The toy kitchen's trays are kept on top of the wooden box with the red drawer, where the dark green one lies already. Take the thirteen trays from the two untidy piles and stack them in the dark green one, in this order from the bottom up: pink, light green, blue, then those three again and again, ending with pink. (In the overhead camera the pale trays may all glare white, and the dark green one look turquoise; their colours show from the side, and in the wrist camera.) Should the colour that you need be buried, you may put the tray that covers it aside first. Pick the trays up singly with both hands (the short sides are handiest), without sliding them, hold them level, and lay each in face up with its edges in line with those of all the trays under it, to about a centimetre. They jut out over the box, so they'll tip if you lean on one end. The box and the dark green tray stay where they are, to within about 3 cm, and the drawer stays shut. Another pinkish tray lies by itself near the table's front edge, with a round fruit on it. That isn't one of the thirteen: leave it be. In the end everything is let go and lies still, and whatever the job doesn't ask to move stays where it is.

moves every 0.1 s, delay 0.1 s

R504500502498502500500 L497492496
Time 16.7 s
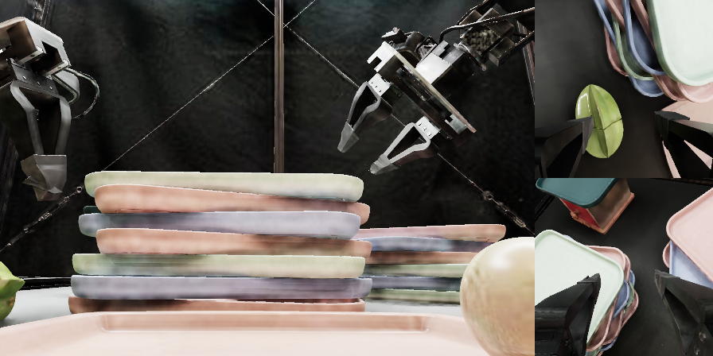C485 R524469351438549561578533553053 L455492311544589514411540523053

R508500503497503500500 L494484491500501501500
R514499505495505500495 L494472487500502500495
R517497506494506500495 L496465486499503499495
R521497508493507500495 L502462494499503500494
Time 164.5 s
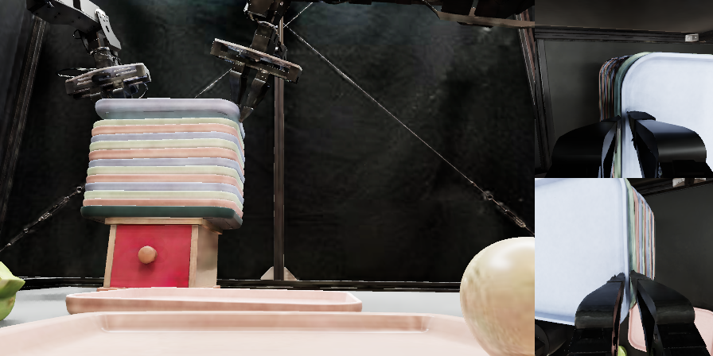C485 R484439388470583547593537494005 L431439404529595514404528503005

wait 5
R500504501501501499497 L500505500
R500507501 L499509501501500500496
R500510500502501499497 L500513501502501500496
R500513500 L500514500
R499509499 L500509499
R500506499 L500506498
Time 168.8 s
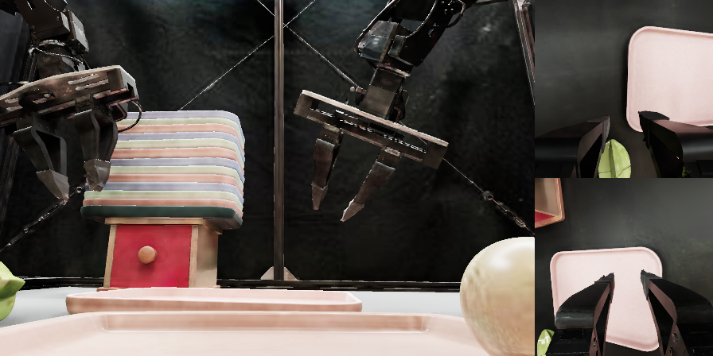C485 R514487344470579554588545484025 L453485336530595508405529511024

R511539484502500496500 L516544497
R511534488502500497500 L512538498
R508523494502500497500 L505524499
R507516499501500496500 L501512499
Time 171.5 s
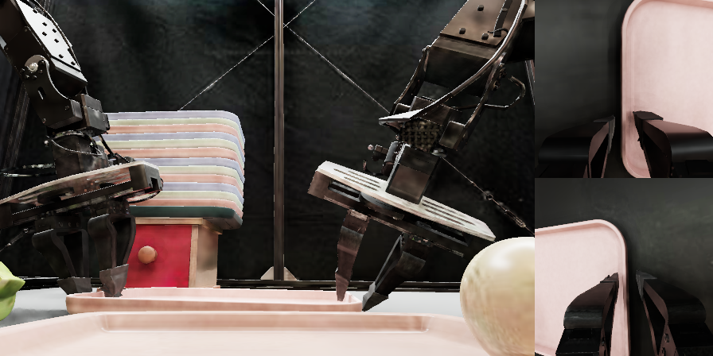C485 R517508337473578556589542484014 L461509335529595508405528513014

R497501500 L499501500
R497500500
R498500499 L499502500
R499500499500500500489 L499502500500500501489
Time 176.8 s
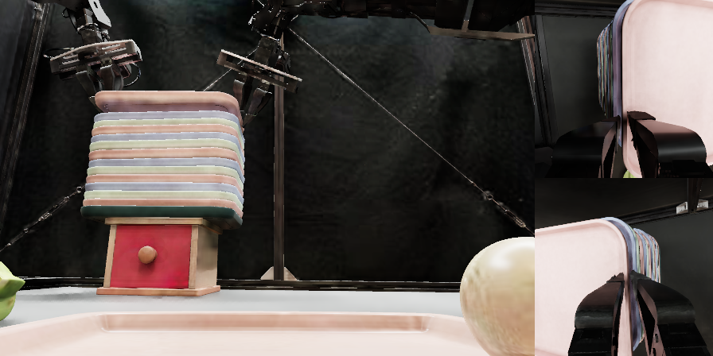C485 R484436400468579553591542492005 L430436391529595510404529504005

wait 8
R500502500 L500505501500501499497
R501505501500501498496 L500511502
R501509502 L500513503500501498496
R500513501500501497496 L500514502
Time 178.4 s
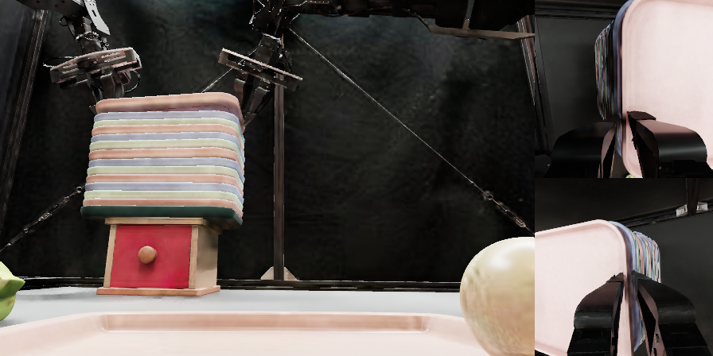C485 R484435401468578554590543491007 L430439393531595511405530505006

R500513499499500496505 L499502500499501500506
R499516498499499495500
R499515498499499496500
R498514498499499496500
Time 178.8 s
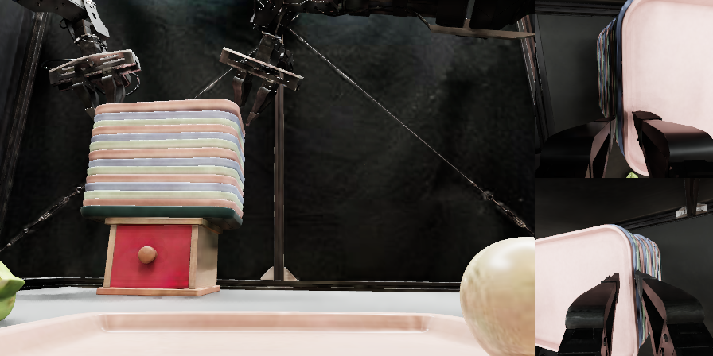C485 R485434401469577555590543490014 L430440392530595509405530505014

R499511498499499497507 L500498501501500500508
R500506499499499497507 L499496501501500500508
R502494499500499499509 L498490500500500499508
R502487498500499499505 L496483500
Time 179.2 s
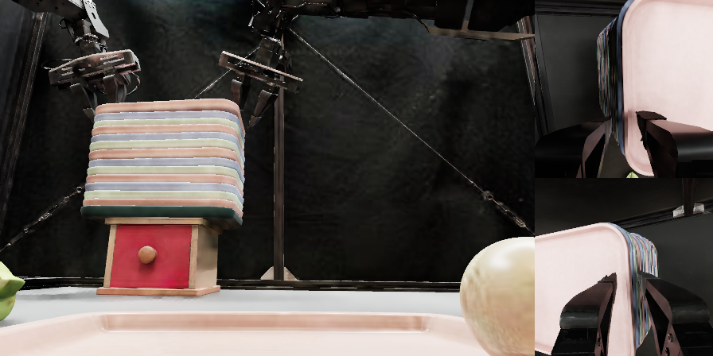C485 R485436401470578555591541491021 L430440392530595509405530505021

R509480499500500500530 L490476502501500500531
R514476497499500500528 L485473502501500500529
R525474497499500501516 L475473503501500500517
R535468498 L467475503
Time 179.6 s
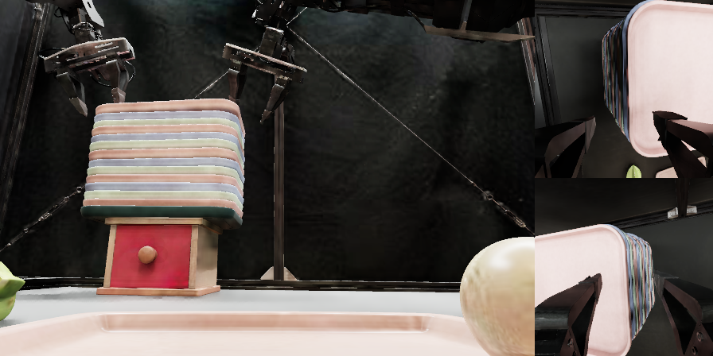C485 R488431400472579554592539491051 L425433392530595508405530506051

R542474499 L462479503
R545483500 L460482502
R542493499 L462487502
R539498499 L465490501
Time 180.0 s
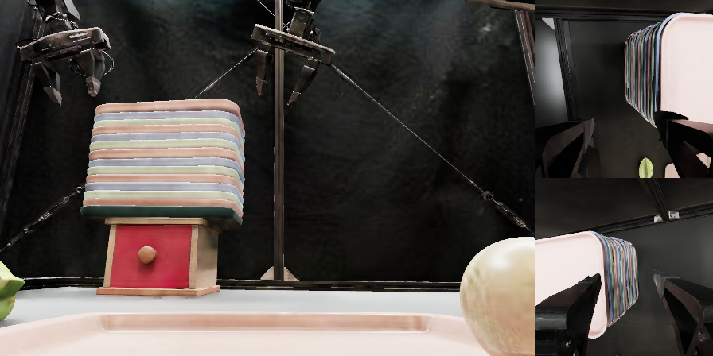C485 R501423399470579554591541491052 L412428394530595508405529506052

R529502500 L474493501
R521503500 L482494500
R512504500 L491494500
R506503500 L497495500
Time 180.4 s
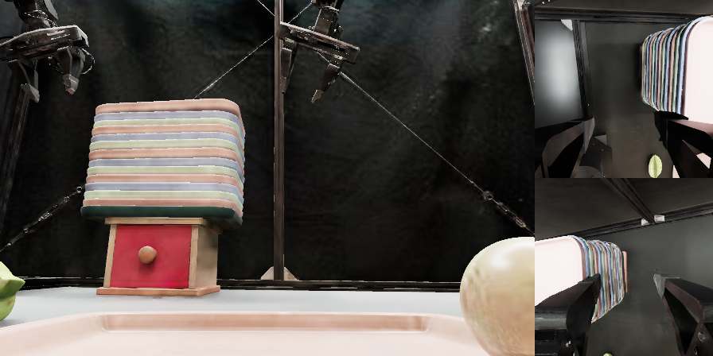C485 R511423399470578554591541491052 L403427394530595509405530505052

R503502501 L500496500
R502502501 L501496500
R502502501 L501496500
R502502501 L501496500
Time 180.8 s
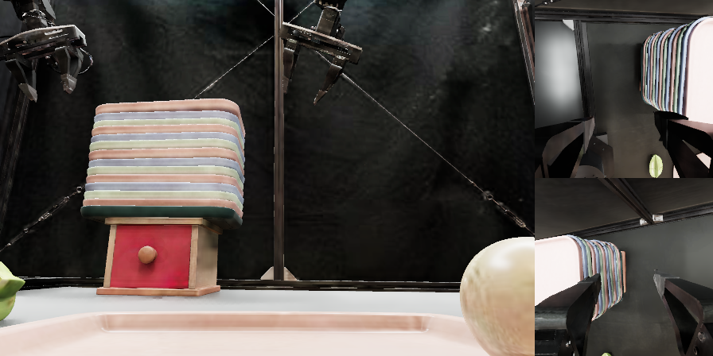C485 R511423398470578554591541491052 L402427394530595509405530505052

L501496500
R501502501 L501498500
hold
hold
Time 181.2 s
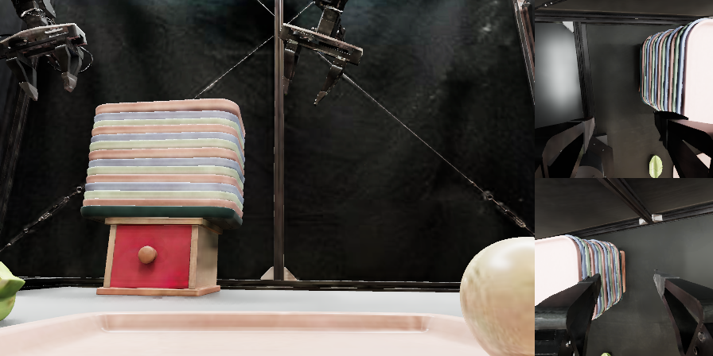C485 R512423398470579554591541491052 L402426394530595509405530505052

hold
hold
hold
hold
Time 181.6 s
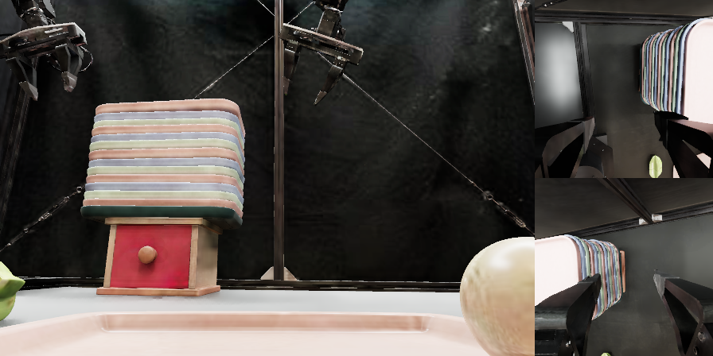C485 R512423398470579554591541491052 L402426394530595510405530506052

hold
hold
hold
hold
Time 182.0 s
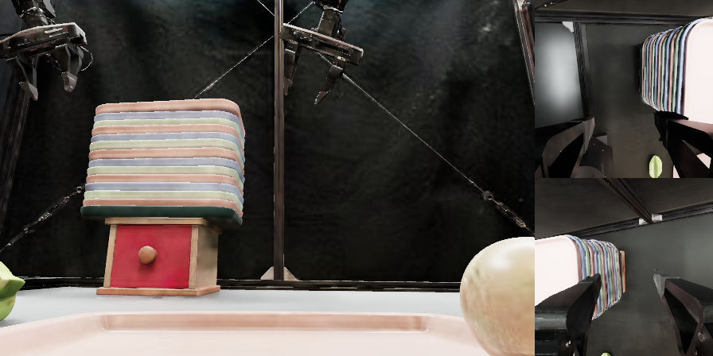C485 R512423398470579554591541491052 L402426394530595510405530506052

hold
hold
hold
hold
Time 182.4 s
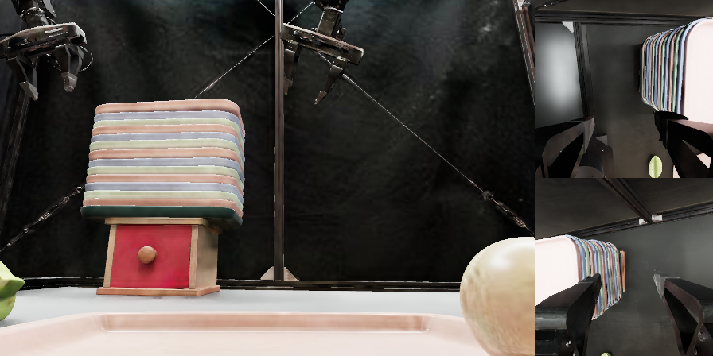C485 R512423398470579554591541491052 L402426394530595510405530506052

done
